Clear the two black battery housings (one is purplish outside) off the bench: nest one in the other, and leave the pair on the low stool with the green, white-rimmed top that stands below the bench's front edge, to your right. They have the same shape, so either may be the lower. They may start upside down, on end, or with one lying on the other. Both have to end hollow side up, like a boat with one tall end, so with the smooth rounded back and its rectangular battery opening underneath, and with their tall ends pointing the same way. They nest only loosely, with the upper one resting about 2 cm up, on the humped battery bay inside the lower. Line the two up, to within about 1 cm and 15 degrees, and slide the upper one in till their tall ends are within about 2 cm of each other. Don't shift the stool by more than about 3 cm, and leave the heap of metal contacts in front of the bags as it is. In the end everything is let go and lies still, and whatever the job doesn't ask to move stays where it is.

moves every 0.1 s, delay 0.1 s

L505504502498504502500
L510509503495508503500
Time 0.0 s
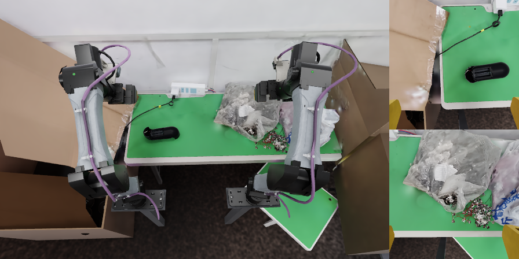C559 R573645370501586550600497504093 L437647368500587549600499501093

L520519506491515506500
L527527507487522509500
L532535507483527513500
L533538507481529515500
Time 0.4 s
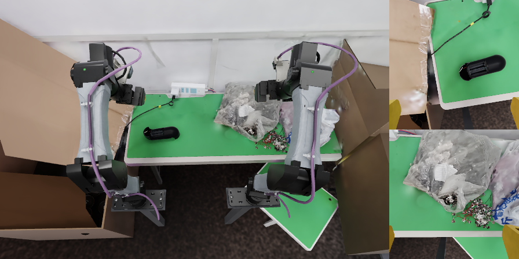C559 R573645370501586550600497504093 L445652371504591542599503485093

L533541505480530517500
L533541502480531517500
L532541500480532518500
L531541499480532518500
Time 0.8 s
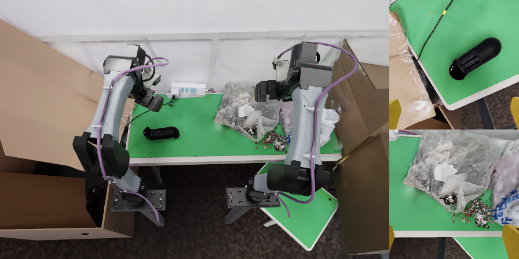C559 R573645370501586550600497504093 L459664376502597526587511452093

L530541499480532518500
L529539499480532518500
L529537499481533518500
L528535500482534518500
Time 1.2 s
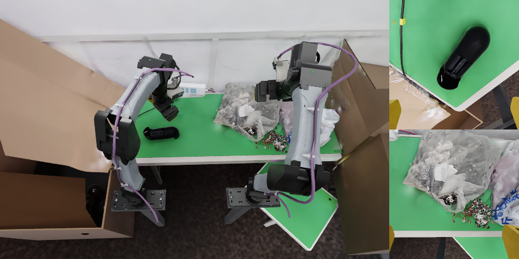C559 R573645370501586550600497504093 L472680377492599508564511424093

L524535499482533518500
L519535498482532518500
L510532496483528517500
L503529494485525516500
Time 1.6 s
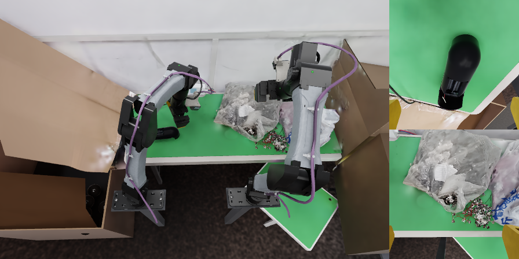C559 R573645370501586550600497504093 L483694379478598498535506407093

L496520494487519513500
L493513494490515511500
L492505495493510508500
L493500495495507506500
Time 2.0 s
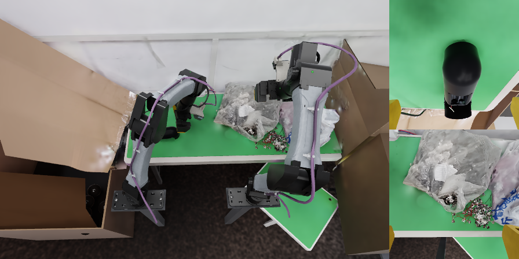C559 R573645370501586550600497504093 L484702378469595493518499402093

L494499495495505505500
L494499494495504505500
L495499494496503505500
L495499494496503505500
